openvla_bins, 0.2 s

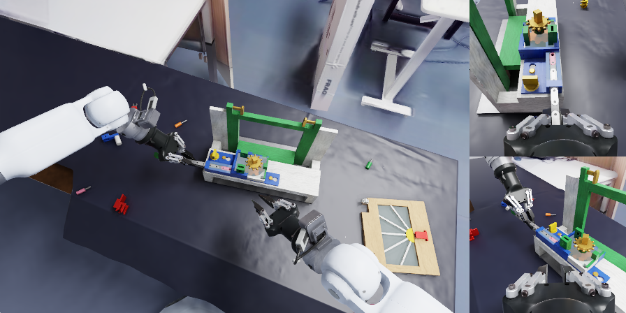R 59 111 751, -49 -34 81, 80 -54 26, 22. L -123 20 888, 62 47 63, -22 87 -43, 12. Camera 898, 0 -44 -90

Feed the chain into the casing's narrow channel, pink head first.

128 128 128 128 128 128 65 132 128 128 128 128 128 0
